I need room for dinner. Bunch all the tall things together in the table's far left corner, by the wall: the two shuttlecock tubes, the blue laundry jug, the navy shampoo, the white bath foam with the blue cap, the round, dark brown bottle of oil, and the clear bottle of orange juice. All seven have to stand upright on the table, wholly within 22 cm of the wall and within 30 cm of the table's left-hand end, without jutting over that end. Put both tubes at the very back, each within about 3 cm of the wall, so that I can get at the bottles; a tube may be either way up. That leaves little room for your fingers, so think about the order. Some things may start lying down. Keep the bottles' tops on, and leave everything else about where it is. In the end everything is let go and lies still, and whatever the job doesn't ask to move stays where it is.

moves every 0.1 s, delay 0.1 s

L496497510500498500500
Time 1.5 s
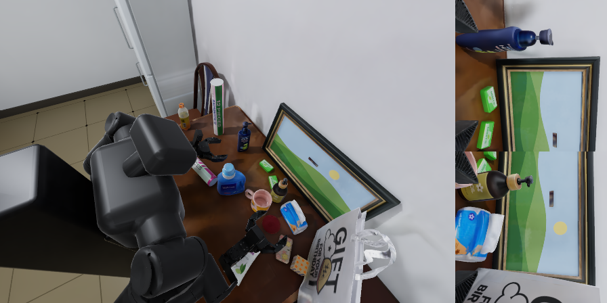C553 R556690301579528555557501418108e431663222 L504692399591529529531496405108e366664349

L492495521500495500500
L489492527501494500500e493495516
L489492528501494500500e490493522
L489492527501495500500
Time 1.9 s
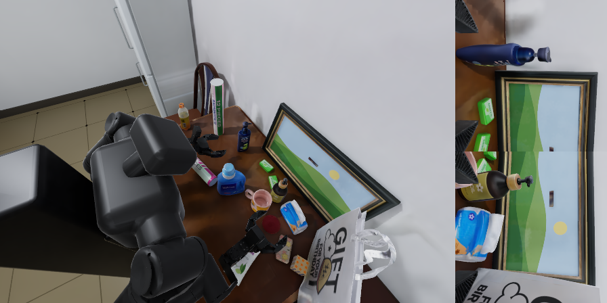C553 R556690301579528555557501418108e431663222 L501690407589529535538496407108e365664352

L489492527500495500500
L488492528501494500500e495495512
L489491528501494500500e494494516
L489494526501495501500
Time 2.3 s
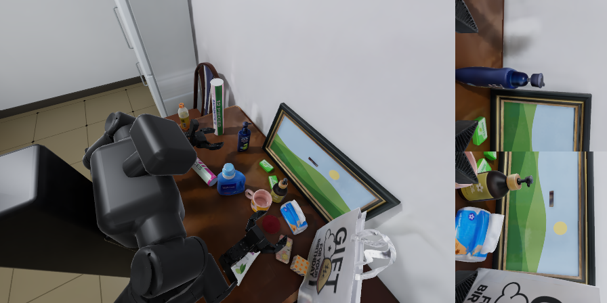C553 R556690301579528555557501418108e431663222 L497687418586529542545496411108e364662356

L488494527501495501500
L488493528500495501500
L487493529500495501500e497496512
L487492529501494501500e497496513
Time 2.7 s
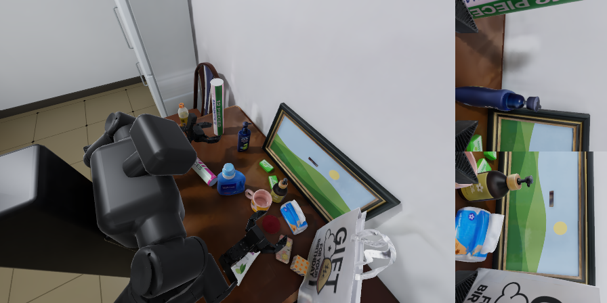C553 R556690301579528555557501418108e431663222 L492686427583530547550497413108e363662359

L487493528501493502500
L487493527499492502500
L489490528500491501500
L489489528500490501500
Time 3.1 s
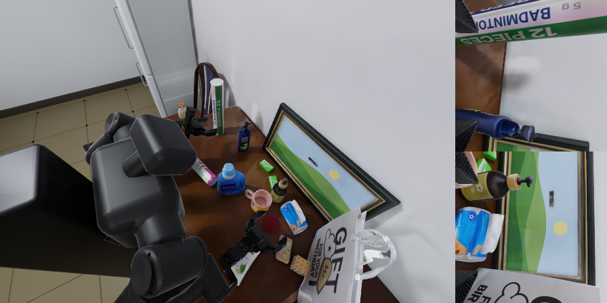C553 R556690301579528555557501418108e431663222 L487684438577533554558497419108e363662363

L489490527499489502500e508507512
L494492516500493501500e503502511
L496492513501495501500
L494495515500493501500
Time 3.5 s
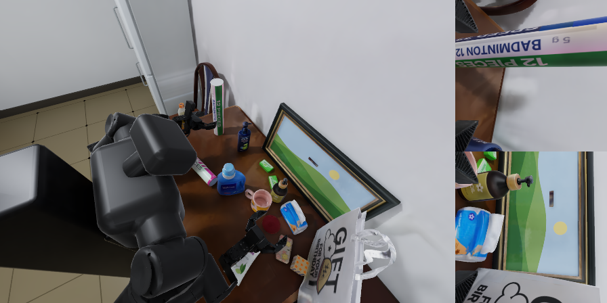C553 R556690301579528555557501418108e431663222 L483681448568535564569499428108e366664366

L495492517500493500500
L498494510500496500500
L497496509500496500500
L496498508500496501500
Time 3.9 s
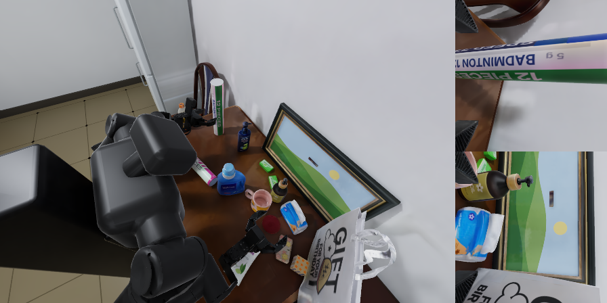C553 R556690301579528555557501418108e431663222 L481679453562536570575499433108e369667368

L497497508500496501500e503501507
L497497508500497500500e502500507
L497498508500497500500
L497498508500496500500
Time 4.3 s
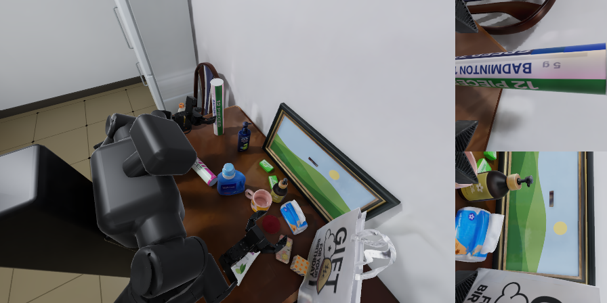C553 R556690301579528555557501418108e431663222 L479678456558537573578500437108e370667370

L498498507500497501500
L499499504
L499499502
hold
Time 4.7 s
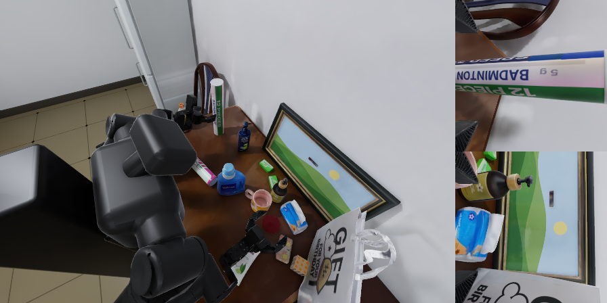C553 R556690301579528555557501418108e431663222 L479677458556537574580501440108e372668371

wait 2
L507504508
L513508516
L517509521
L518509521
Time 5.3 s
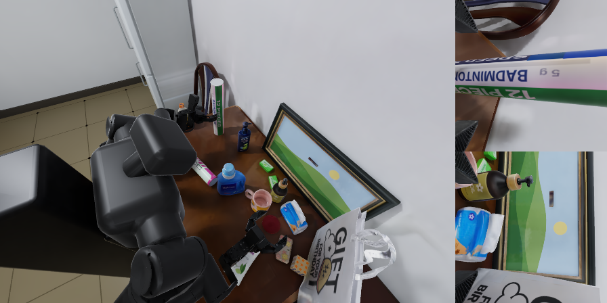C553 R556690301579528555557501418108e431663222 L481680462555537574580501440108e375670375

L518509521
L518510521
L516509519
L514508517
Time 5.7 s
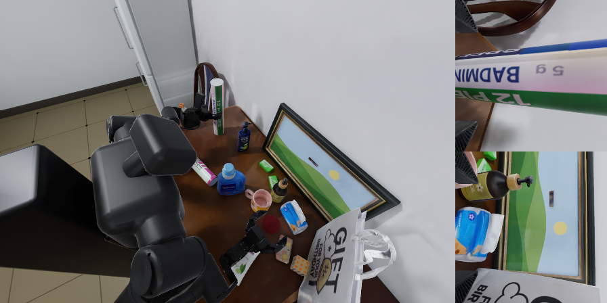C553 R556690301579528555557501418108e431663222 L487683470555537575580501440108e381671381

L511506513500500499484
L508504510500500499484
L505502505500500500460
L502500502500500500460
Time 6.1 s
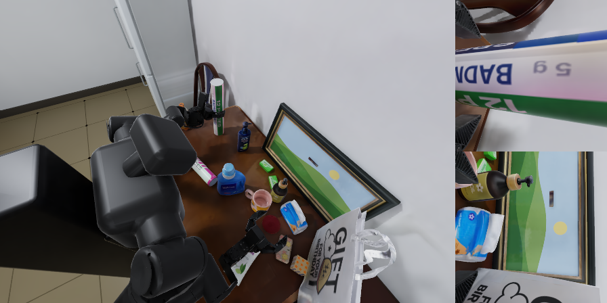C553 R556690301579528555557501418108e431663222 L492686476556537574580500440094e385672385

L501500500500500500460
L500500500500500500460
L500501500500500500460
L500501500500500500460
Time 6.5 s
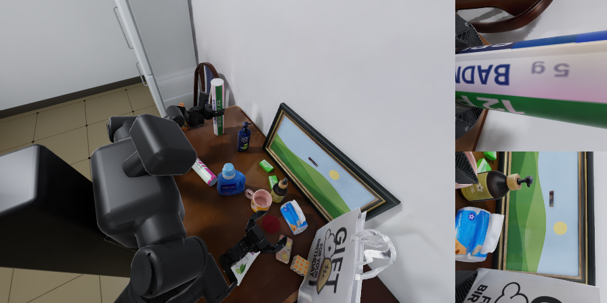C553 R556690301579528555557501418108e431663222 L492686476556537575580500440069e386672386

L500501500500500500460
L500495500
L500488500
L500475500
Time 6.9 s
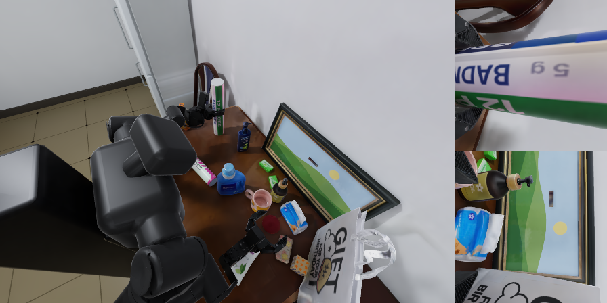C553 R556690301579528555557501418108e431663222 L492686476555537574580500440069e386672386

L501463501
L502471502
L501485502
L500496500
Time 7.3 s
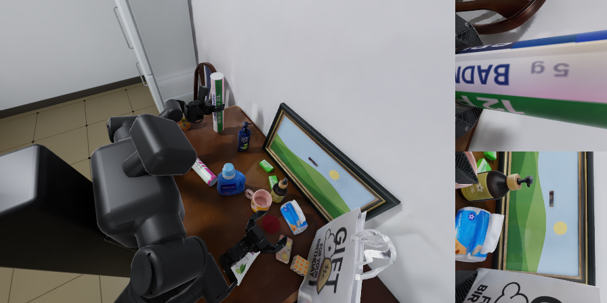C553 R556690301579528555557501418108e431663222 L492677476555538574580500440069e387672389

L500496500
L501497500
L501497500
L500497500
L500498500
hold
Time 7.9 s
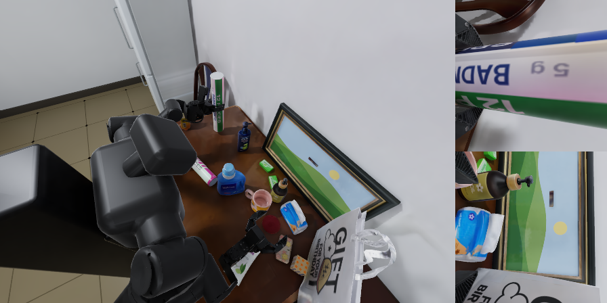C553 R556690301579528555557501418108e431663222 L492676476555537574580500440069e387672389

hold
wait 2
L505498509
L510497519
L513496526
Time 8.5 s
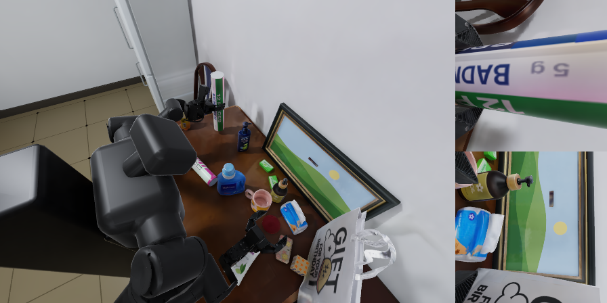C553 R556690301579528555557501418108e431663222 L493676478556537575580500440069e389671391

L514497527
L514497528
L514497528
L514498528500498500490
